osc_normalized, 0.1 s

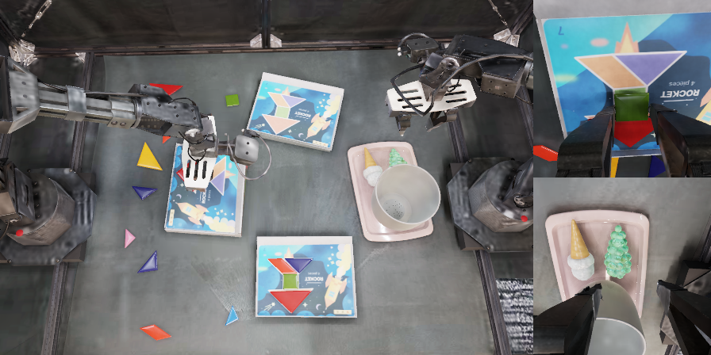R 127 -281 143, -2 -2 -100, 9 -100 2, 45. L 86 147 42, 0 2 -100, -100 6 0, 28. Camera -279 25 918, 37 -1 -93, -3 -100 0

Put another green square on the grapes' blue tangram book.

[0.000, 0.000, 0.000, 0.000, 0.000, 0.000, -0.47, 0.001, 0.001, -0.008, 0.000, 0.000, 0.000, 0.43]
